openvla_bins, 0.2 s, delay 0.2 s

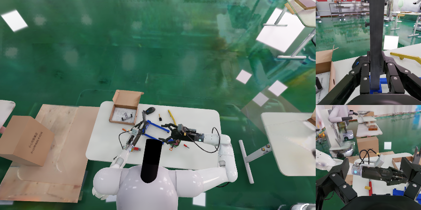R 10 185 1171, -98 -11 17, 18 -79 58, 95. L -115 143 1470, 44 -74 52, 90 38 -22, 20. Camera 1495, 1 -52 -85

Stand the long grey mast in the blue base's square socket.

128 128 128 128 128 128 255 128 131 132 128 129 128 23
